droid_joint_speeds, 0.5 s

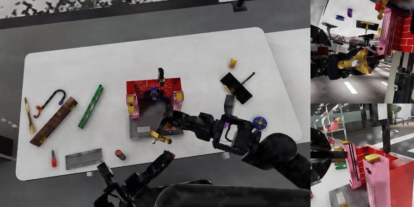R joints 12 -40 22 -118 -121 20 -17, 354 -27 209, 52 77 -37, -30 -24 -92, 14. L joints 8 56 -59 -116 117 0 -29, 224 0 206, 51 -86 -1, 15 8 99, 15. Camera 141 58 925, 35 -7 -93, -19 -98 0

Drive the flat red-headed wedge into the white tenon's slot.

[0.00, 0.00, 0.00, 0.00, 0.00, 0.00, 0.00, 1.00, -0.08, 0.07, 0.06, 0.03, 0.35, 0.26, -0.05, 1.00]
